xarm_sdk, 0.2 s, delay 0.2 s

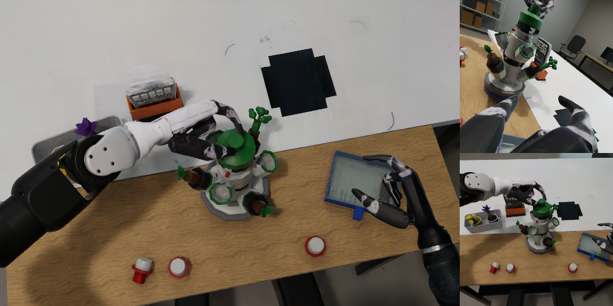R 412 -200 166, 51 85 -13, 81 -42 42, 51, tips 1 86 170, 0 153 180, -12 94 122, -29 102 125, -46 105 121. L 467 11 272, -47 -73 -50, 83 -56 4, 24, tips -2 106 157, -3 157 162, 11 110 106, 31 106 108, 49 108 108. Camera 181 63 1005, 34 -5 -94, -15 -99 0
right.set_servo_cartesian([412.4, -200.1, 166.1, 107.1, -64.1, 133.6])
right.set_gripper_position(470)
right.move_thumb(0.6, 85.8, 169.8)
right.move_index(0.1, 152.8, 180.1)
right.move_middle(-12.2, 94.1, 122.2)
right.move_ring(-29.0, 101.9, 124.8)
right.move_little(-45.5, 105.5, 120.6)
left.set_servo_cartesian([467.1, 11.3, 271.9, 175.0, 60.1, 51.6])
left.set_gripper_position(234)
left.move_thumb(-2.3, 106.1, 157.5)
left.move_index(-2.6, 156.5, 161.7)
left.move_middle(11.4, 110.0, 106.3)
left.move_ring(30.6, 105.7, 107.6)
left.move_little(49.2, 108.5, 107.9)

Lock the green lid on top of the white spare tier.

right.set_servo_cartesian([459.4, -153.6, 151.1, 111.1, -58.6, 132.8])
right.set_gripper_position(466)
left.set_servo_cartesian([466.1, 11.2, 259.7, 175.5, 60.2, 52.1])
left.set_gripper_position(2)
left.move_thumb(-2.3, 106.0, 157.5)
left.move_index(-2.6, 156.3, 161.7)
left.move_ring(30.7, 105.7, 107.7)
